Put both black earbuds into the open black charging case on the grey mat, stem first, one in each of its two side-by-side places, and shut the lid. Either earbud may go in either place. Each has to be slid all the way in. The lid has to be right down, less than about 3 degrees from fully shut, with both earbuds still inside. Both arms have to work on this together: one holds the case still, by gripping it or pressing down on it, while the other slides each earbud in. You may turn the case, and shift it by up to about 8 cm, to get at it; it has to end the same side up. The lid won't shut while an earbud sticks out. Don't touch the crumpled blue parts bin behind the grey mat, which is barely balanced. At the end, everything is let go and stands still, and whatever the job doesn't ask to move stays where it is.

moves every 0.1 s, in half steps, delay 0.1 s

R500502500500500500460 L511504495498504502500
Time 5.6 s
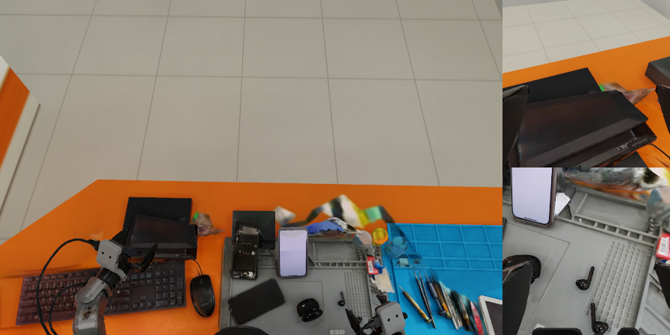C562 R562734286467556576593504537082e560733221 L430717321540529587591492460082e416725244

R500504500500500500460 L521508491498508502500
R500504500500500500464 L531510488499512504500
R500504500500500500483 L533512486498512502500
R500504500500502498494e500486480 L534512486496512502500
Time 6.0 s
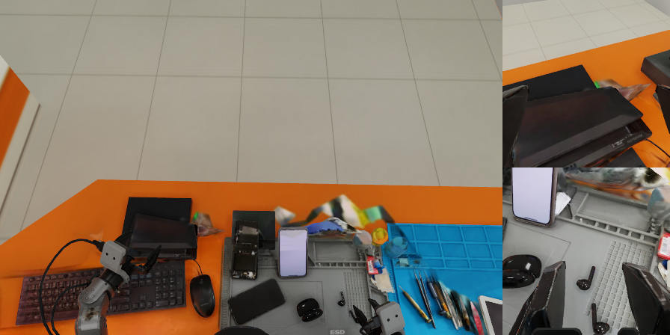C562 R562734286467556576593505537035e559733221 L433718320543531585590494457082e416726244

R500504500e499484476 L536510485496514502500
R494502499 L536512485496514502500
R496500502 L529512486496512502500
L529510486496510502500
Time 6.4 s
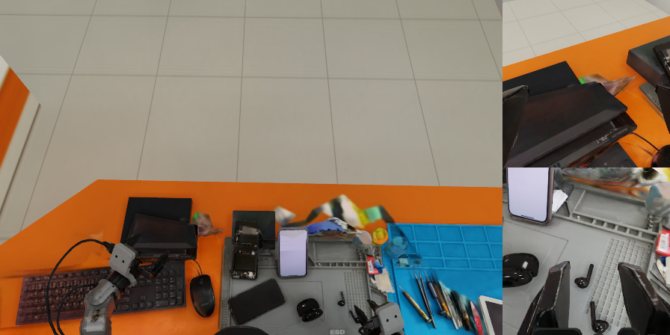C562 R562735286469557576593504536032e559731219 L438719317548533582587495451082e417726243

R498504498 L531512486496512502500
R498506498 L534514486496512502500
R498506498e496492484 L534514486496512502500
R500506498e496490484 L536512485496512502500
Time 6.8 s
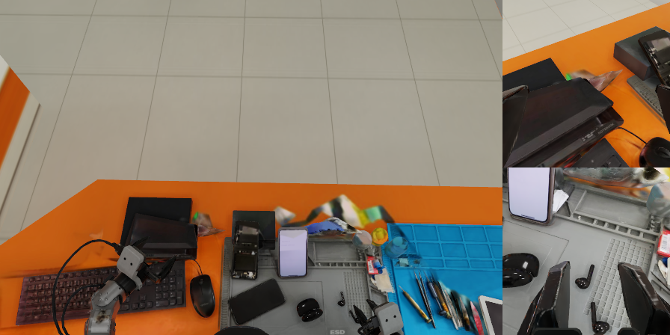C562 R562736286469557576593504536032e559731218 L443721315552535578584497446082e417726242

R496504499 L534514484496512502500
L534516484494514501500
R498502498 L527514487496510500500
R498504498 L529512486496510500500
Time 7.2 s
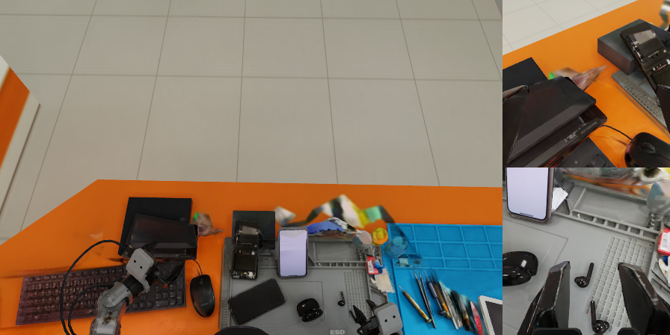C562 R562736286469557576593503536032e558731217 L448723313556537574580497440082e417727242

R498504498 L531510486496512502500
R500504498 L533514486496512502500
R500506498 L533514486496512502500
R500506498 L534512486496512502500
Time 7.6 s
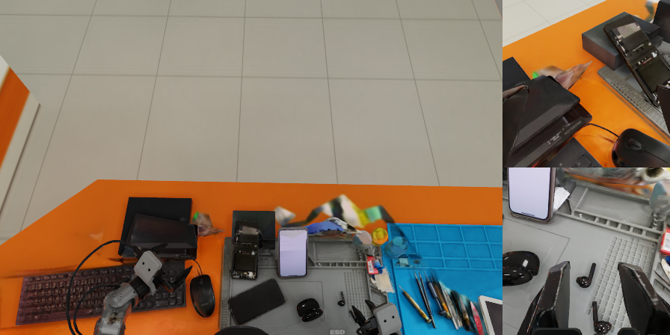C562 R561737286468556576593504537032e558731216 L453725311560539570576498435082e417727242

R500506498500502498500 L534512486496514502500
R502506498 L534512484496514502500
R500504498 L529510486496510502500
R500504498 L529508486496510502500
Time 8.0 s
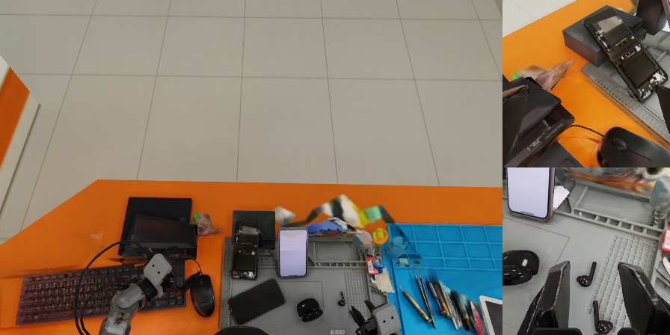C562 R561738286468556576593504536032e557731216 L458726309564542565572499430082e417727243

R500504498e496492486 L531512486496512502500
R500504498e496490486 L533514486496512502500
R496504499 L533512486496512502500
R496502500 L534512486496512502500
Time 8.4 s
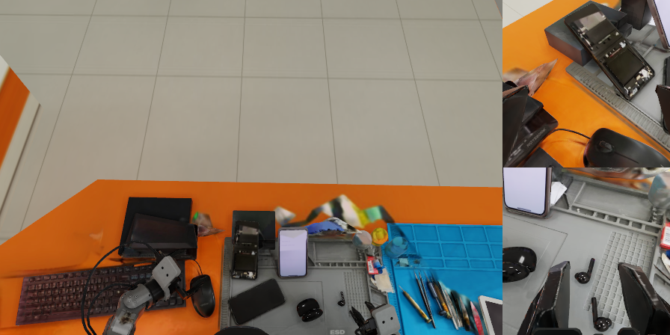C562 R561739285470557576594503535032e557730214 L463728306567544560567499426082e417727244

R498504498502500500500 L534514484494512503500
R498504498 L534514484494512503500
R500504498 L526512485494510503500e495488505
L527512487496510502500e495486505
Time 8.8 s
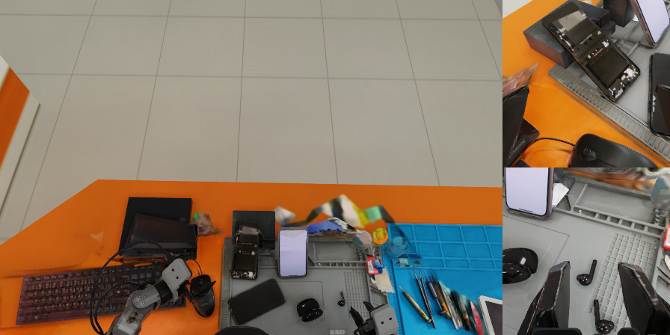C562 R561739285469556577593503535032e556731214 L469730304570546555562500422082e417726246

R500504498 L531512486496512500500
R501506496 L534512486496514500500
R501506496 L532512484496512502500
R500506498498502498500 L532512484496512502500
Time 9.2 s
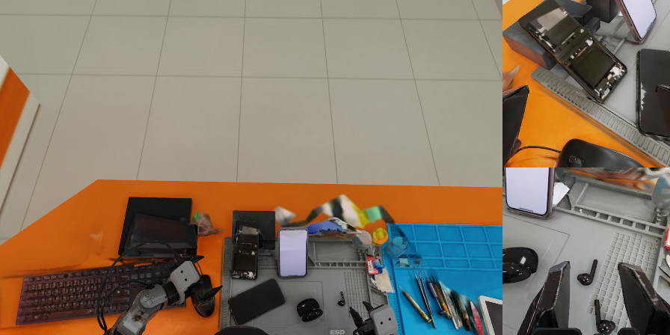C562 R560740285469556577593503536032e555731214 L473731302572548550557500418082e416725247

R500504498e499490488 L532514482494512503500
R500506498e499490488 L532514484494512503500
R496502499 L526514485494510503500
R496500500 L526514485494510503500e498490516
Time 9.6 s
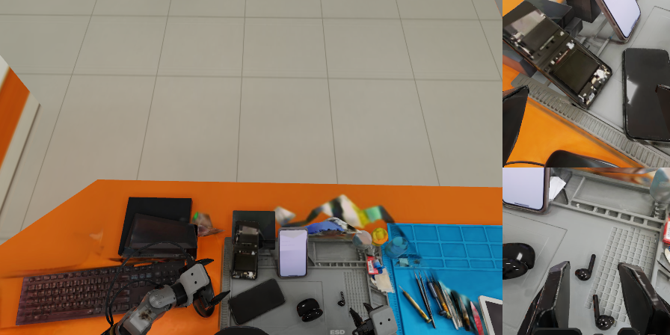C562 R561741285471557577594502534032e555730213 L479733300574550544551500414082e417724251

R498502498 L528514484494512503500e500490518
R498504498 L534512484494512503500
R498504498502502500500 L534514484494512501500
R500506498 L532516480492512503500
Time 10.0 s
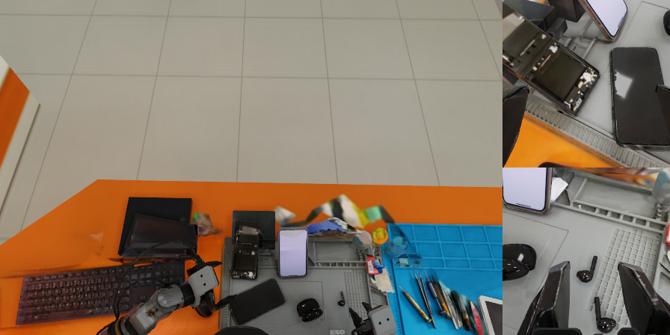C562 R560742285470557577594503535032e555730212 L483734298576553539545500411082e417723255

R500504496 L532518482492512503500
R500504498e501490490 L532516482494512503500
R500504498e501488490 L526516483494510503500
R498504498 L524514485495512505500
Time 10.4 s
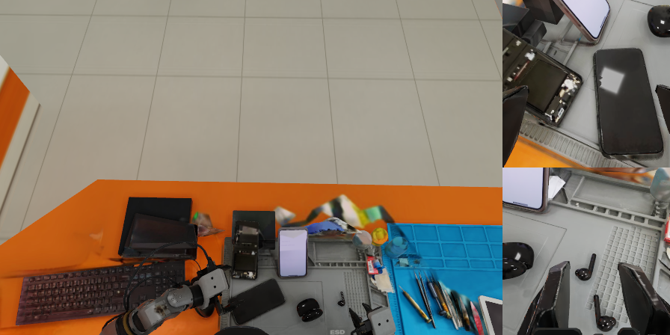C562 R561743285472557577594502533032e554730211 L489736296577555533540499408082e419724260

R496502500 L528512484497514504500
R498504498 L530514484497516504500
R498506498 L530518484495516505500e516502528
R500506496 L531516486495516505500
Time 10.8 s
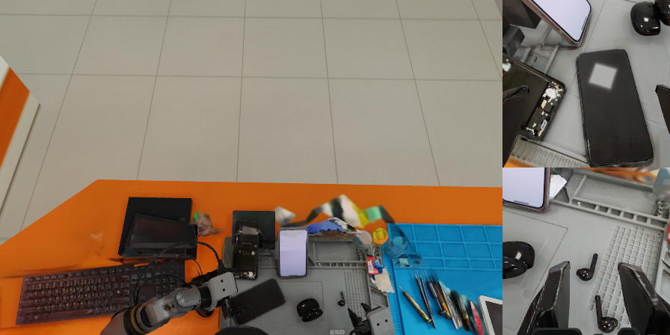C562 R560743285471556577594502534032e554729211 L494738293578557525531499405082e421725264

R500504498 L525514491497512504500
R500506496498502498500 L525514493499518504500
R500508496 L526516495501522506500
R500510496500504498500 L532514494501526506500
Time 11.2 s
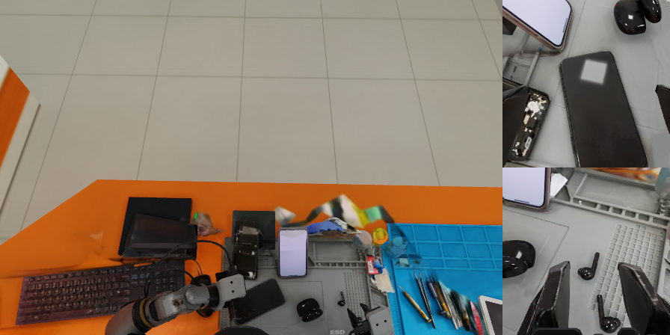C562 R560744285471556577594502534032e553730210 L498740291579559518524498403082e424726269

R500508498 L524510495500520504500
R498508498 L524512495500522504500
R496510499e497490488 L528512497502526504500
R498510496e497490488 L532510498502528504500
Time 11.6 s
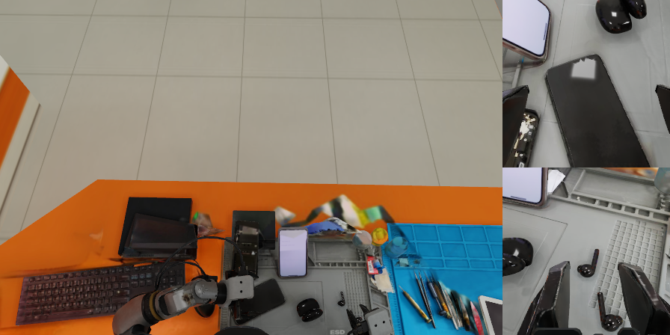C562 R560746285472556578595502532032e552730210 L502742290579561507510498401082e427726273

R496510497 L530512496503528506500
R496508499 L530514494503530506500
R498510498 L530512496503530506500
R500512496500502498500 L532512496503530506500
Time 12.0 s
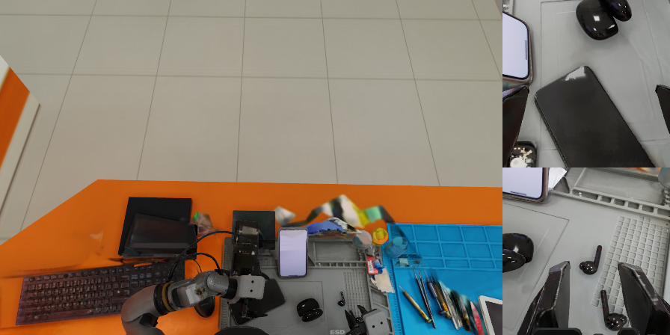C562 R559748284472556578595502533032e551729209 L508744289577563492490499400082e432724279

R500512496 L532512496503532506500
R498510496 L530512496505530505500
R498510498500502498500 L530512496505530505500
R498512496 L532510496505532505500
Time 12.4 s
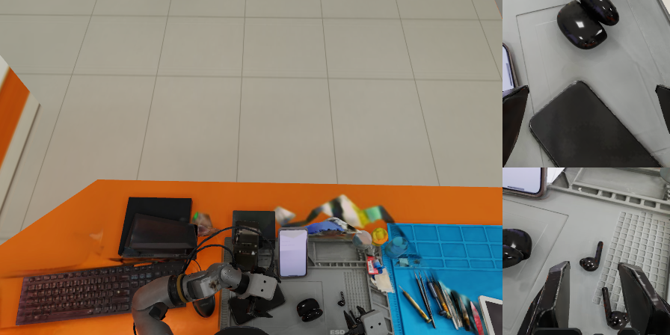C562 R559750284473556578595501532032e550730208 L513746287573565479472499404082e438723284

R498512496 L530510498505530505500
R500512496 L530510498505530505500
R500510496500502498500 L530510498504530503500
R500510496e495490489 L530508498504530503500
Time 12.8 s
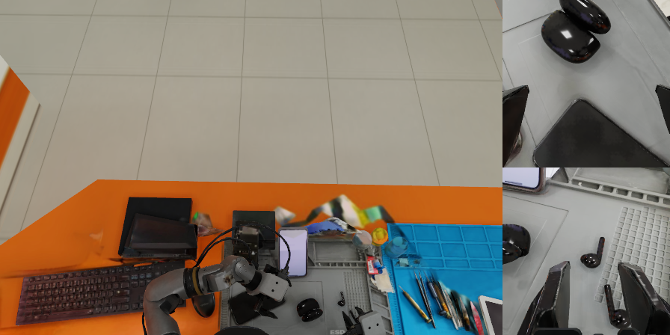C562 R558752284474557578595501531032e548730208 L518749286566568466455499411082e445722288

R498510496e495490489 L528508501504528503500
R496510497 L526506499505528505500
R494506499502502500500 L524504501504526503500
R498506498 L522502501504522503500
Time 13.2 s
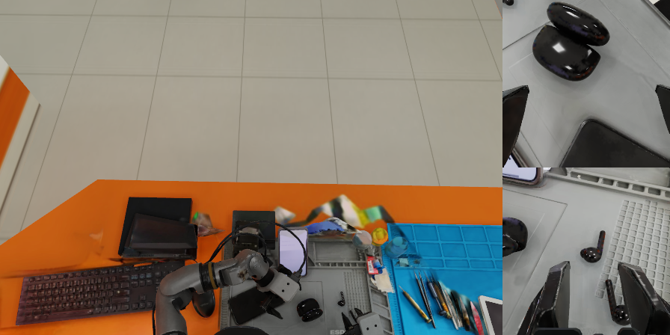C562 R558754284475557578595500530032e548730207 L522751285558569456441498419082e453721291

R500506498 L520502502504520503500
R498504498 L518500500506518503500
R498504496 L518500500506518501500
R498504496 L516500500504516501500
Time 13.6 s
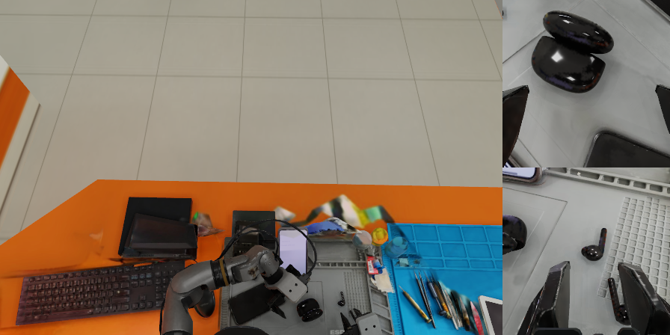C562 R558755284476557579596500530032e547730207 L525752285551571451432498427082e459720291

R500504496 L516498502504514501500
R500504498 L516498500504514501500
R500504498 L512496501504512500500
L512496501504510500500
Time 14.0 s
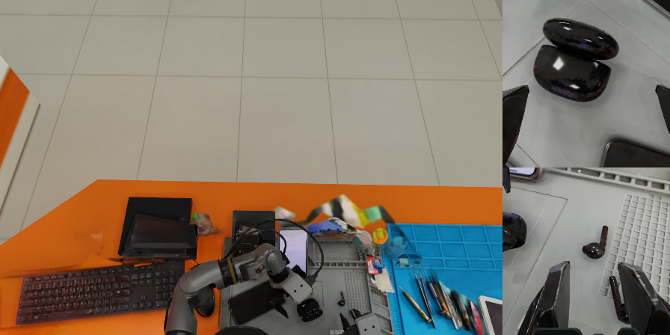C562 R558756283476557579596500530032e546730206 L527753284547571448427498432082e463720291

R500502498 L512496499504510501500
L512496501504510501500
R500502498 L512496499504512501500
R498502498 L512496499504510501500e523480503
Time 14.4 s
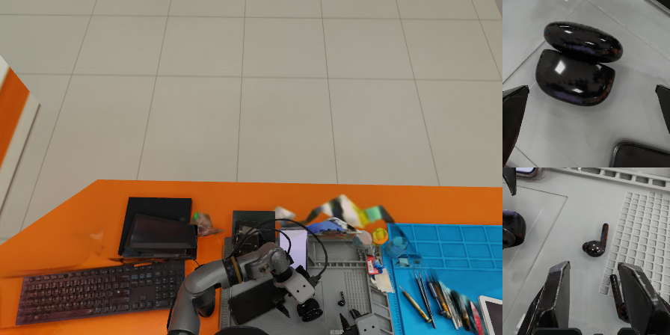C562 R558757283476557578596500530032e546730206 L528754284543572446424497436082e467719291

L510496501504510501500e523478503
R498500498502502500500 L511494495500510500500
R500502498 L514496496500510500500
Re501490492 L514494496500510500500
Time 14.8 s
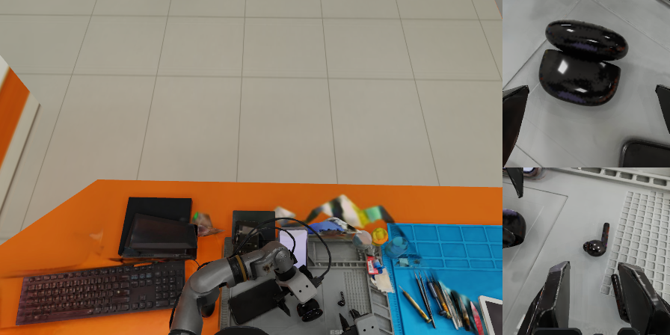C562 R557757283476557579596500529032e546730206 L529754285540573445421497439082e470717291

R500502498e505488493 L512494499502510500500
R498502498 L512496499502510500500
R496498500 L508496499504508501500
L506496501504504501500e512482501
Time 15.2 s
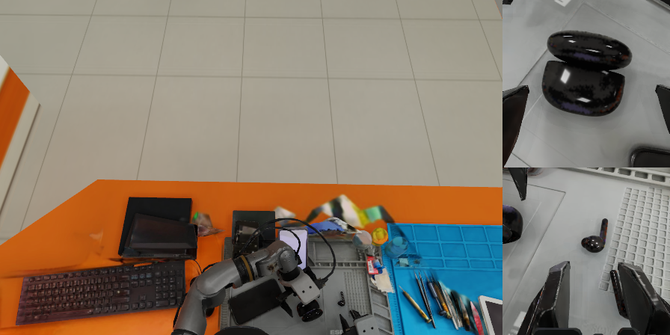C562 R558758283477557579596499528032e546729206 L531755284537573442418497443082e473717291

L504494500e508482503
L506492497
L506494497
L506492499
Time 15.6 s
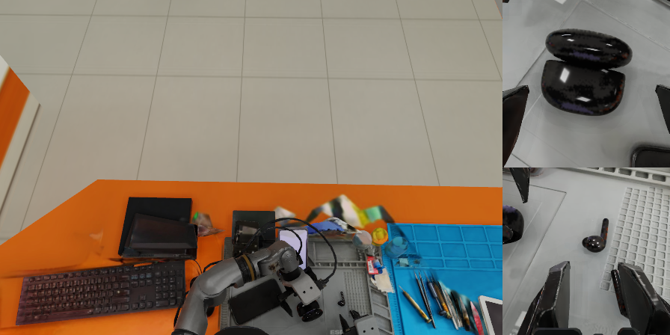C562 R558758283477557579596500528032e546729205 L531755284536574442417497444082e474716291

L506494499
L504496498
hold
hold
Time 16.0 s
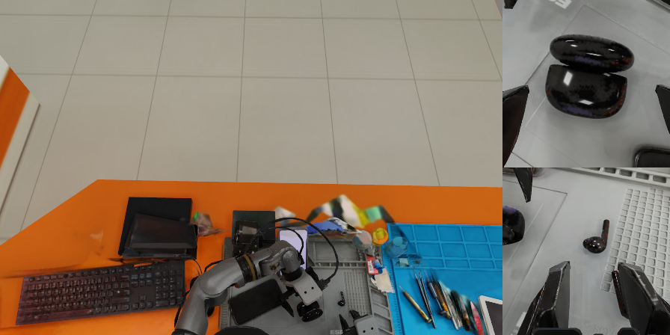C562 R558758283477557579596500529032e546729205 L531754284536574442417497445082e475715291

hold
R499504506 L502504500
R498508512 L504508500
R498510514 L506512499
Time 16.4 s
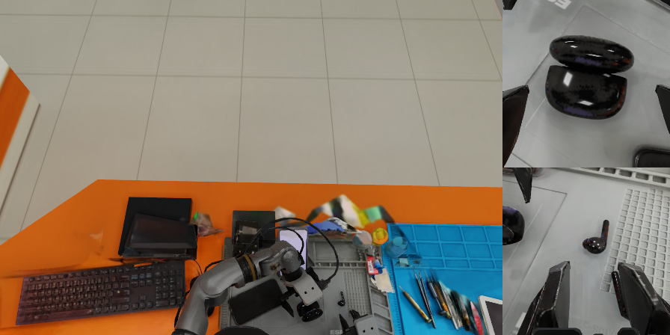C562 R557758283477556579596500529032e546729206 L532754284535574443417497445082e475715291

R499514512 L504514500
R501514512 L502514500
R501510508 L500512500
R501510508 L500512500
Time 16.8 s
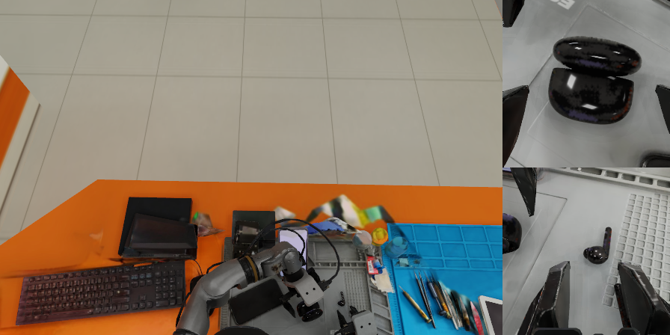C562 R557759286476556579596500529032e547731207 L533755283536574442417498445082e476716290

R501510508 L500512498
R501510510 L502512498
R501510508 L500512498e506496499
R501510508 L500512498e506494499
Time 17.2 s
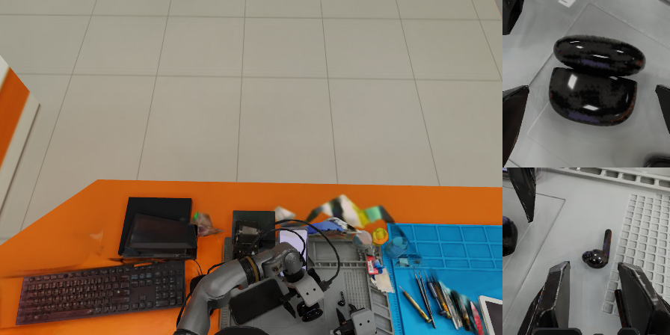C562 R556760287476556579596500529032e547731208 L533757283536574443417498445082e477716290

R501510506 L501508496
R501508508 L502508498
R503506506 L502506500
R501508506 L500506500
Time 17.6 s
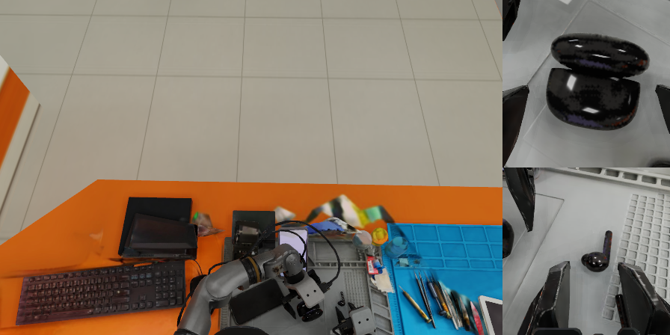C562 R556761288476556579596500529032e548732209 L533758283535574443417497445082e477716289

R501510506 L500508498
R501508508 L500508496
R501508508 L501510496
R501508506 L501510496
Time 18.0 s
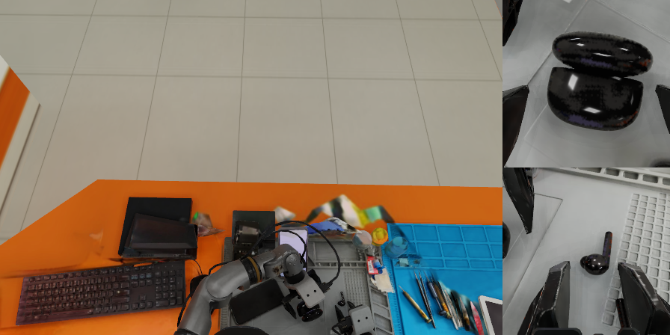C562 R556762289476556579596500529032e548733210 L533758283536574443417498445082e478716289

R499510506 L500512496
R501508506 L498510498
R501504506 L498508498
R500502504 L498506500
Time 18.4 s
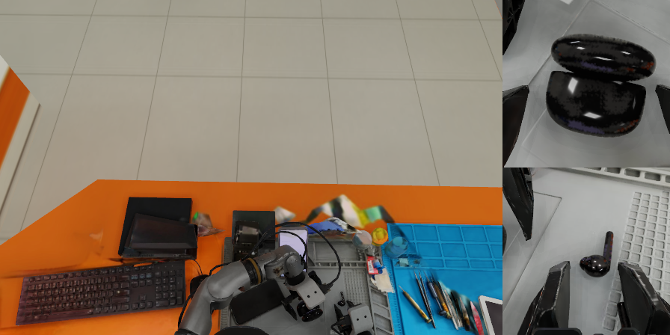C562 R556763290476556579596500529032e548733211 L534759282536574443417498445082e478716289

L498506500
L498506500
L498506498
L498504498
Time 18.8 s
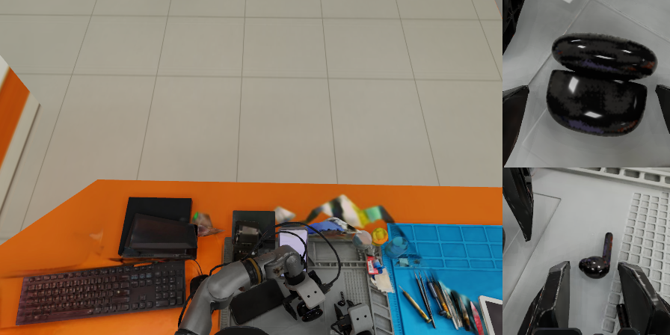C562 R556763290476556579596500529032e548733211 L534759282536574443417498445082e478716289

hold
hold
hold
hold
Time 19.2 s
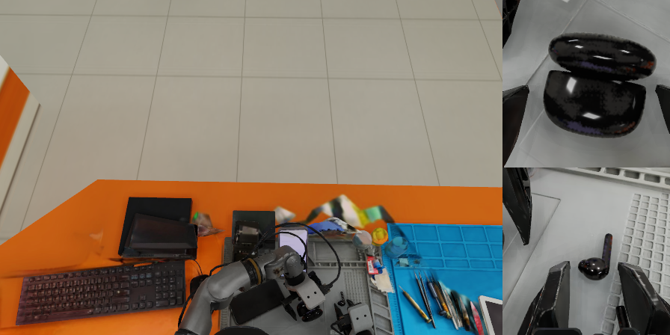C562 R556763290476556579596500529032e548734211 L534760282535574443417497445082e478717289

hold
R500502500498502500492 L500500500500500500492
R500502498498502500492 L500500500500500500492
R498502498498500500484 L500500500500500500484
R498502498500498500485 L500500500500500500484
R498502498500500500488 L500500500500500500484
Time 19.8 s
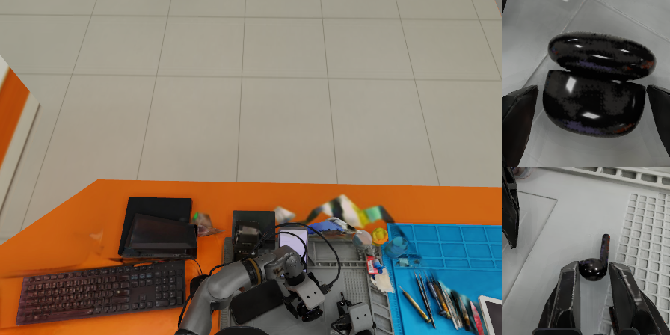C562 R556763290477557579596499528018e548734211 L534760282535574443417497445066e478717289

R500502498500500500489 L500500500500500500484
R502502498498500500493 L500500500500500500484
R502502498498500500493 L500500500500500500492
R502502498498500500493 L500500500500500500492
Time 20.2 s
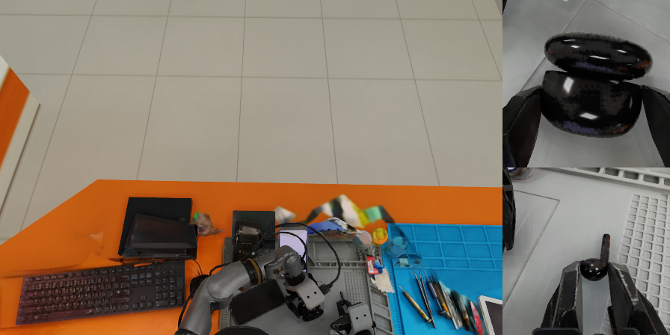C562 R556763291477556579596499528017e548734211 L534760282535574443417497445061e478717289

L500500500500500500492
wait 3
R501490496500498500490 L502494500496494497490
R501478494498496498490 L504486501493486491490
R499472492498490498490 L510484499486474486490
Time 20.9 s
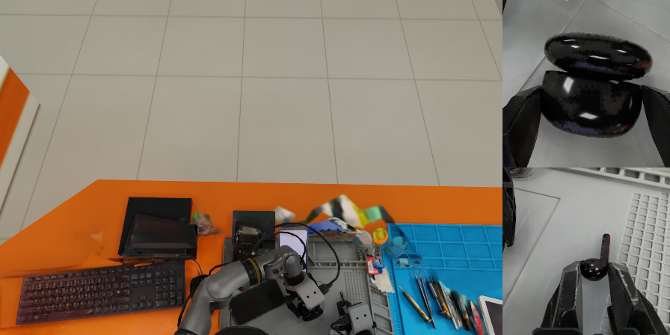C562 R556763290476558578596500529017e549733211 L533760283537573443418498443061e477717289

R496468497500482498490 L515484494482470482490
R494468499502476498490 L519484492479468478490
R494472497501472496490 L519484494479466478490
R495476495501472496490 L520484496479464478490
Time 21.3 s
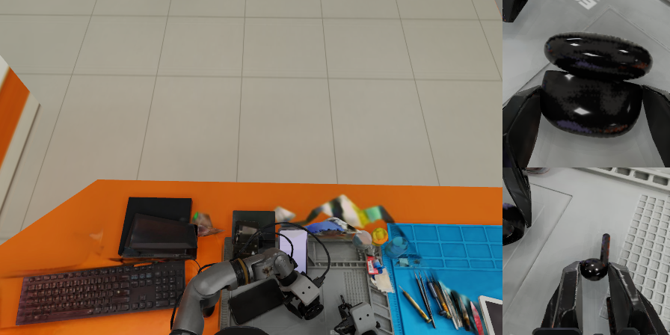C562 R556760287469562572592500539017e553730211 L534759283554564445430498429061e470720290

R495478495501472496490 L519484494479466478490
R495478495501470496490 L518484496479466478490
R495478495500470496490 L518484496481466478490
R495478495500470496490 L518484496481466478490
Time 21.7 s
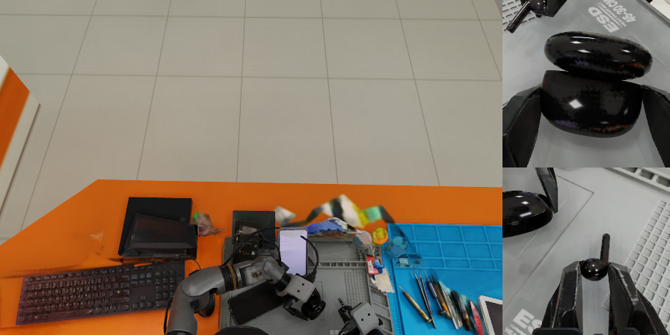C562 R555758285459565564584500554017e557727212 L537758283573550453447497415061e462725289

R495478495500470496490 L518486498481466478490
R495478495501470496490 L516486498481468480490
R496478497501470496490 L514486500482468482490
R496478499502470498490 L510486499486476486490
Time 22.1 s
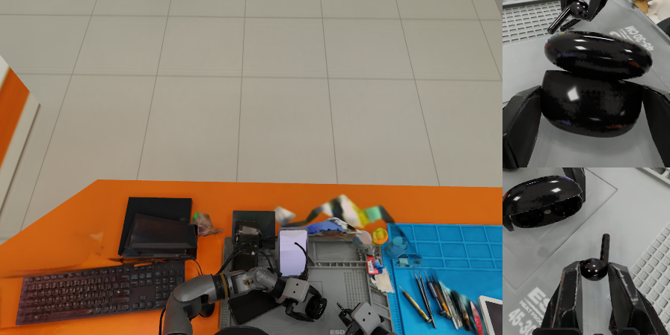C562 R554756283451568554575501567017e561724214 L539757283585538464463493407061e458730286

R496478499502470498490 L508488499491484489490
R498478496501470496490 L506490499495492493490
R495478495501470496490 L504490500497496494490
R498478496501470496490 L504492498
